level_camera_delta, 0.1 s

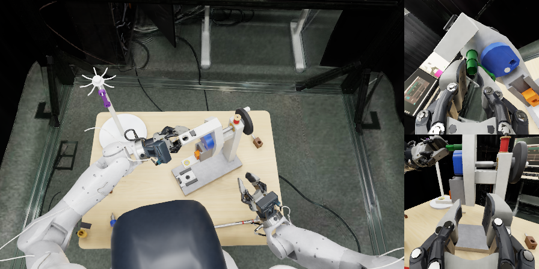R 161 995 336, -55 -29 79, 82 0 57, 31. L -22 909 454, 94 -16 31, 33 71 -62, 14. Camera 1255, 2 90 44, 100 -2 0

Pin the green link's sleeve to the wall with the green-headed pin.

R500500500500500500501 L503500501500500500486
